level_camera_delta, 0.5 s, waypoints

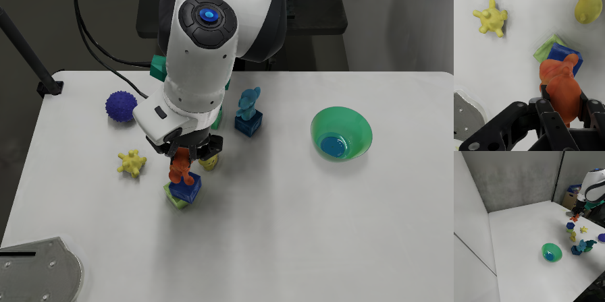R -89 626 303, -20 98 -5, 98 20 -9, 30. Camera 836, 0 89 46, 100 0 0

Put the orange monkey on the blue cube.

R500501494500498501470
